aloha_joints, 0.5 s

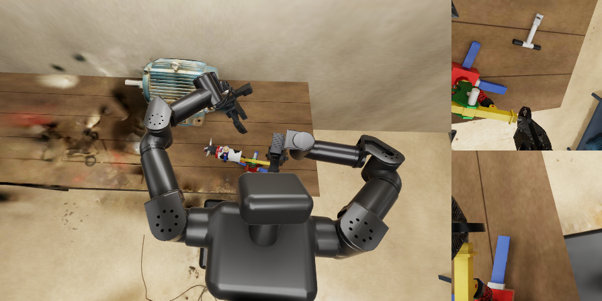R joints -75 -46 99 -122 25 -1 92, 293 -153 203, -4 -24 -97, 16 96 -24, 10. L joints -86 28 -96 -72 56 38 -67, 450 14 266, -38 -59 -72, -89 1 46, 103. Camera 50 92 1179, 29 2 -96, 8 -100 0
[-1.497, 0.489, -1.684, -1.251, 0.975, 0.669, -1.164, 1.00, -1.309, -0.807, 1.727, -2.132, 0.430, -0.020, 1.614, 0.10]

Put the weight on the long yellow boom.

[-1.497, 0.489, -1.684, -1.251, 0.975, 0.669, -1.164, 1.00, -1.367, -0.783, 1.793, -2.131, 0.404, 0.008, 1.577, 0.00]
